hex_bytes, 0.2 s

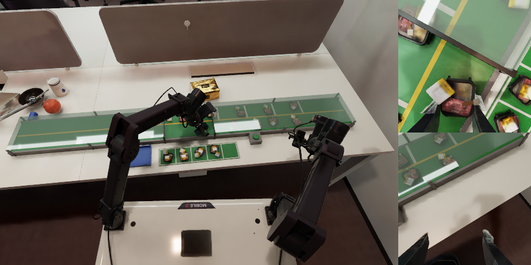R 422 699 404, 27 77 58, 91 0 -41, 57. L 10 806 541, 29 93 20, 55 1 -83, 38. Camera 866, 1 84 54, 100 -1 0

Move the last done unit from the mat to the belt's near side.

80080080080080080057C7EE7F5835800800800BE9
